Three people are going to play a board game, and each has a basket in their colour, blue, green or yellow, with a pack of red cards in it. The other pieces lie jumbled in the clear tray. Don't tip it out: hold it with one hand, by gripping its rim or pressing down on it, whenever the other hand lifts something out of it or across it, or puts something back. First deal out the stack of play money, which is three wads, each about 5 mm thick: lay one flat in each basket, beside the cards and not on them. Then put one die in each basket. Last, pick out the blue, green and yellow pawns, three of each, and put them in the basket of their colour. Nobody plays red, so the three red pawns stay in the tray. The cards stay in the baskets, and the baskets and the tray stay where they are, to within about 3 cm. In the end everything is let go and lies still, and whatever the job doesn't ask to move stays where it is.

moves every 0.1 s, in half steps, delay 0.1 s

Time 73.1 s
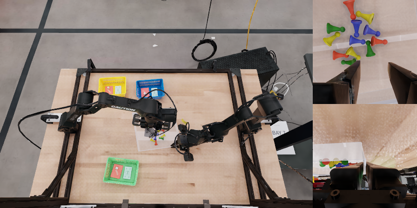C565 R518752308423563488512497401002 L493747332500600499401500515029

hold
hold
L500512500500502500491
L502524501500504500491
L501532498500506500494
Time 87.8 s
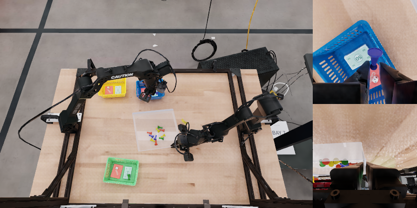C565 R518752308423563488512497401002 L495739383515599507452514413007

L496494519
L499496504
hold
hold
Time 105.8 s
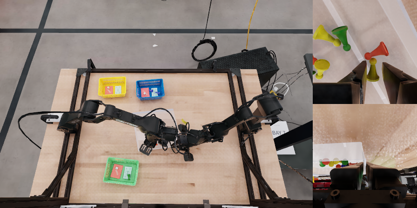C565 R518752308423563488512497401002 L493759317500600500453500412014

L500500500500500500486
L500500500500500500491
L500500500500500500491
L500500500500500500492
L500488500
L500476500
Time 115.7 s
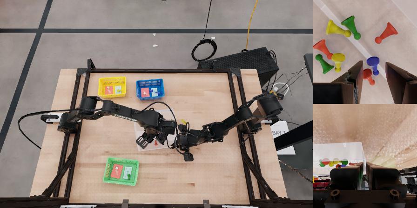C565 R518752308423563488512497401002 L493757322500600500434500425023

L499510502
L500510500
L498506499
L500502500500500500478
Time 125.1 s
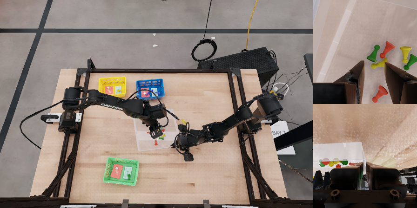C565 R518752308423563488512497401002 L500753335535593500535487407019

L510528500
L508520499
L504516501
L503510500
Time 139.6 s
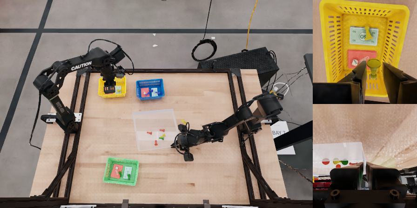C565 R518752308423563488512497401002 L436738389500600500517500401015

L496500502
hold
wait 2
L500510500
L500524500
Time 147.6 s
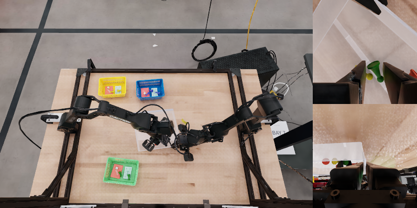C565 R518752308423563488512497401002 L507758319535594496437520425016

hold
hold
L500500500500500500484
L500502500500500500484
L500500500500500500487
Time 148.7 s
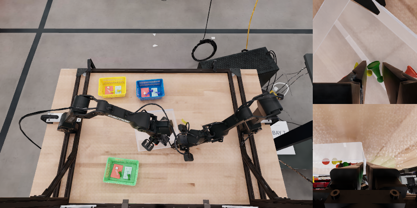C565 R518752308423563488512497401002 L506754319535594496437521425014

L489476502
L490474500
L490472500
L489472502
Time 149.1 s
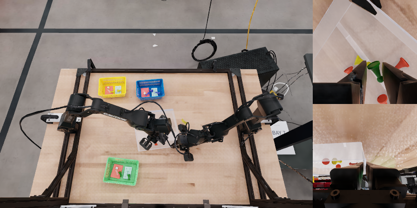C565 R518752308423563488512497401002 L504750320535594496437520425014

L492474501
L496486502
L500494500
hold
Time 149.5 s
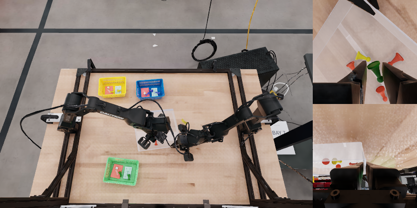C565 R518752308423563488512497401002 L503746320535594496437520425014

hold
L494498488499498502490
L474494454496498509490
L447488412493496520490
L421480381493492527490
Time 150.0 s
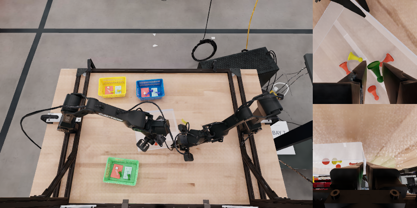C565 R518752308423563488512497401002 L498745311529596495436515425014

L397474369495492531490
L381470374499490532490
L375468392503490530490
L383468416507490525490
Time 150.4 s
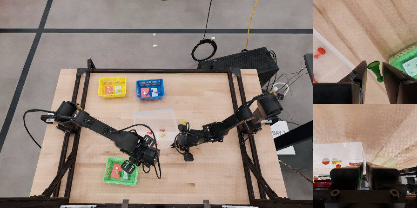C565 R518752308423563488512497401002 L475739287509600496440502420014

L405472441508492520490
L440482467506494512490
L477492488
L497498498
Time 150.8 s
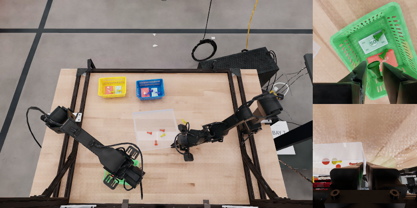C565 R518752308423563488512497401002 L462735279500600500443500418014

hold
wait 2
L500512500
L500524500
L500530500
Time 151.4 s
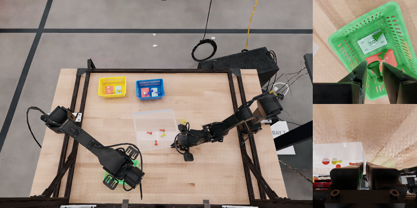C565 R518752308423563488512497401002 L462737279500600500443500418014

L502530501
L500530500
L498530499
L501530498
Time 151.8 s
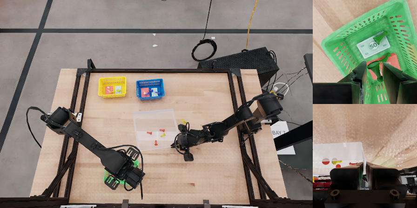C565 R518752308423563488512497401002 L462743279500600500443500418014

L500530500
L500530500
L500530500
L500530500
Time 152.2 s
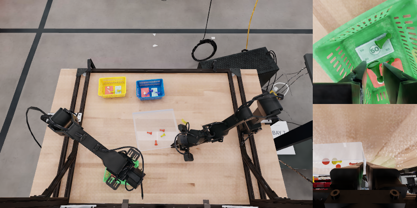C565 R518752308423563488512497401002 L462749279500600500443500418014

L500522500
L500516500
L500508500500500500514
L500504500500500500507
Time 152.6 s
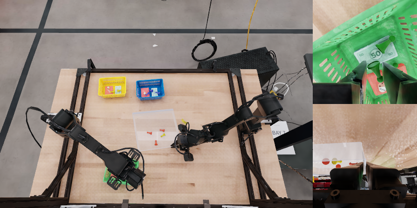C565 R518752308423563488512497401002 L462752279500600500443500418015

L500500500500500500505
hold
hold
hold
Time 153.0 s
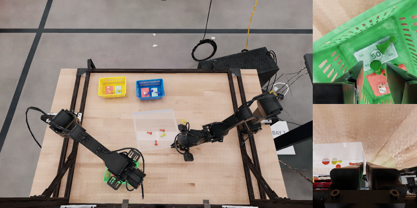C565 R518752308423563488512497401002 L462752279500600500443500418022

hold
L500488500
L497478500
L500470500
L500470500
L500470500500500500508
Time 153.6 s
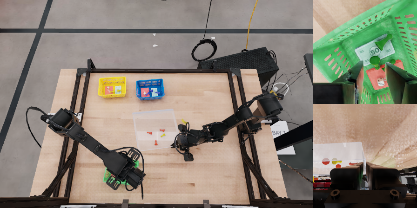C565 R518752308423563488512497401002 L462748279500600500443500418022

L500470500500500500508
L500470500500500500505
L498470499
L499468502
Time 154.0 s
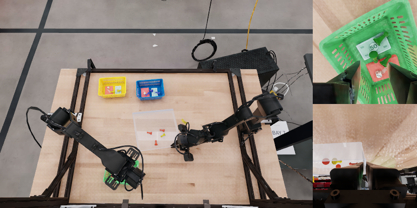C565 R518752308423563488512497401002 L462742279500600500443500418029

L500470500
L500482500
L498494499
hold
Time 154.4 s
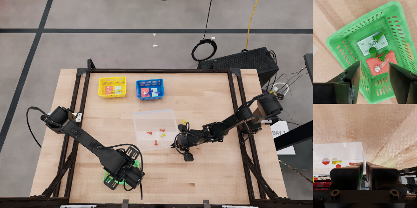C565 R518752308423563488512497401002 L462738279500600500443500418029

hold
L511502508500494500500
L541508525499474494500
L582514550499446487500
L613520579501424481500
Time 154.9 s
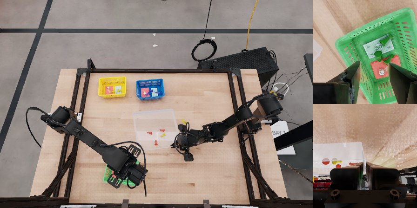C565 R518752308423563488512497401002 L470739283504600500458502409029

L629524605499412477500
L629524625499404474500
L616522636499406474500
L596518634498416476500
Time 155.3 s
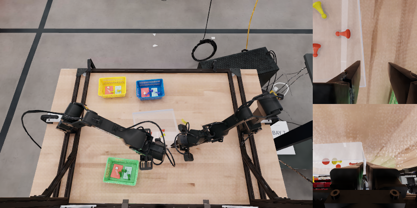C565 R518752308423563488512497401002 L494744307518598509522504403029

L569516612498434482500
L542510572498458489500
L516506529499482494500
L503500502
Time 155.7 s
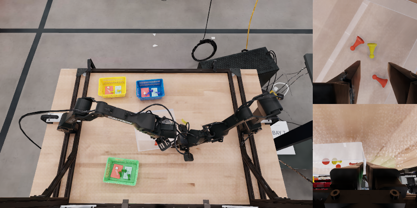C565 R518752308423563488512497401002 L504747322523596515552500415029

hold
hold
hold
hold
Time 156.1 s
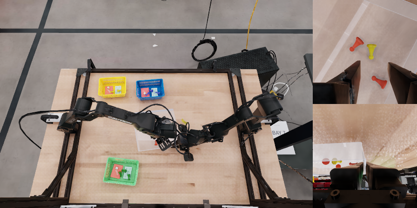C565 R518752308423563488512497401002 L504747322524596515552500415029

L502512501505502494493
L503524500508502489493
L506530502509502484495
L506528502510502483500
L504518501507502487500
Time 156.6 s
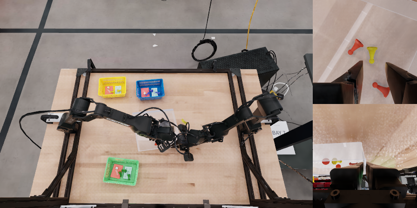C565 R518752308423563488512497401002 L505752322533592520551500414022

L505518504
L510520503
L511524508
L509520504
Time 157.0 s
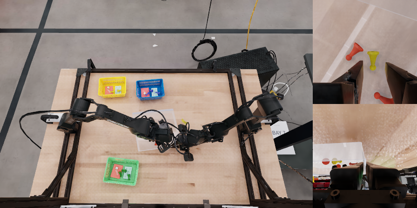C565 R518752308423563488512497401002 L506756323535591521551500414022

L506512502
L503506500
L503506500
L501504498500500500478
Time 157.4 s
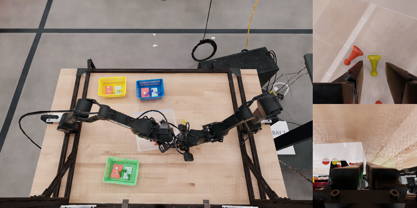C565 R518752308423563488512497401002 L507758324535591521551500414022

L502502501500500500478
L502498501500500500489
L501500498500500500489
L501500498500500500489
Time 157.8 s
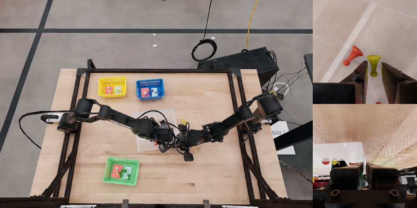C565 R518752308423563488512497401002 L507758324535591521551500414012

L495488496
L491478496
L489472495
L489474492
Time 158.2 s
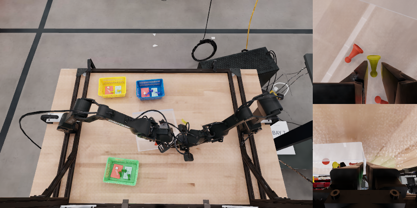C565 R518752308423563488512497401002 L506755323535591521550500413012

L487474493
L491478496
L491480496
L491476496
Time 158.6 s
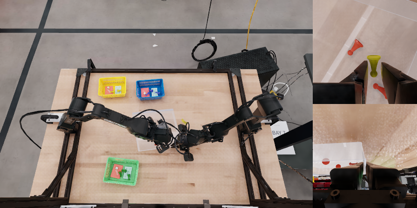C565 R518752308423563488512497401002 L504751322535591521550501413012

L489472495
L489472492
L490476493
L497486498
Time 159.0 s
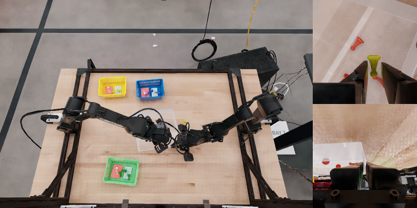C565 R518752308423563488512497401002 L502745320535591521550501413012

hold
hold
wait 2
L499500509500498500490
L494498535498492503490
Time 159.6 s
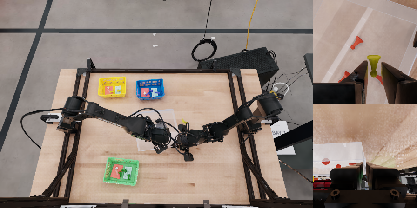C565 R518752308423563488512497401002 L502745321535591521550501414012

L485498568497484508490
L475494603496476509490
L462492628493470510490
L446492643489464512490
